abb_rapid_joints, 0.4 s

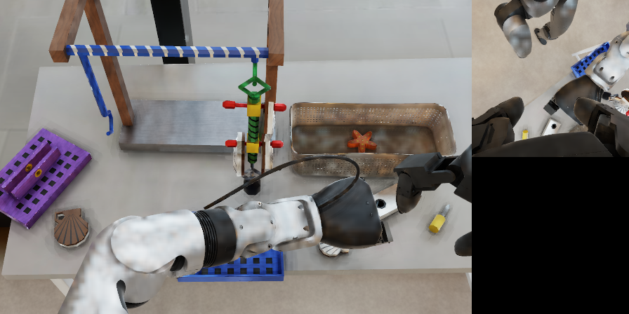R joints -64 -105 73 -7 21 -42 2, 237 -169 233, -13 37 -92, 50 83 26, 52, tips -23 67 126, -22 128 118, -53 60 57. L joints -73 6 -96 35 25 -1 10, 310 -106 32, 26 1 -97, 4 -100 0, 59, tips 6 48 129, 6 117 134, 42 40 58. Camera -3 -1 702, 55 5 -83, 6 -100 -2
T_ROB_R: MoveAbsJ [-63.6,-105.4,72.8,-6.9,20.7,-42.2,1.8], vmax, fine, tool0;
T_ROB_R: g_MoveTo 52.3;
T_ROB_R: Set_thumb [-23.5,66.7,125.9];
T_ROB_R: Set_index [-22.2,128.0,117.8];
T_ROB_R: Set_middle [-53.3,59.9,56.5];
T_ROB_L: MoveAbsJ [-73.0,6.1,-96.3,35.5,24.8,-1.2,10.0], vmax, fine, tool0;
T_ROB_L: g_MoveTo 58.8;
T_ROB_L: Set_thumb [5.6,48.0,129.1];
T_ROB_L: Set_index [6.2,116.6,133.7];
T_ROB_L: Set_middle [42.3,40.4,58.5];

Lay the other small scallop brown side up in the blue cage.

T_ROB_R: g_MoveTo 58.7;
T_ROB_R: Set_thumb [-23.3,67.5,125.8];
T_ROB_R: Set_index [-22.0,127.3,117.7];
T_ROB_R: Set_middle [-53.3,59.9,56.4];
T_ROB_L: MoveAbsJ [-70.8,3.5,-97.8,41.2,25.4,-3.1,12.8], vmax, fine, tool0;
T_ROB_L: g_MoveTo 56.1;
T_ROB_L: Set_thumb [5.7,47.5,129.1];
